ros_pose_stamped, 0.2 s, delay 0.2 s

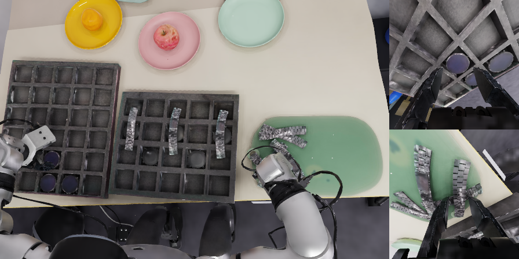R 225 -262 27, 5 -1 -100, -65 76 -4, 37. L 256 351 54, -1 0 -100, -74 -68 1, 57. Camera 147 -203 867, 22 16 -96, 2 -99 -16
right_pose: {position: {x: 0.2254, y: -0.2619, z: 0.0270}, orientation: {x: -0.345, y: 0.938, z: -0.012, w: 0.023}}
right_gripper: {position: 0.0368}
left_pose: {position: {x: 0.2565, y: 0.3508, z: 0.0544}, orientation: {x: 0.916, y: -0.402, z: -0.002, w: 0.002}}
left_gripper: {position: 0.0573}

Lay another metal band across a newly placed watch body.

right_pose: {position: {x: 0.2243, y: -0.2610, z: 0.0242}, orientation: {x: -0.349, y: 0.937, z: -0.015, w: 0.020}}
right_gripper: {position: 0.0096}
left_pose: {position: {x: 0.2565, y: 0.3507, z: 0.0543}, orientation: {x: 0.915, y: -0.403, z: -0.002, w: 0.002}}
left_gripper: {position: 0.0584}
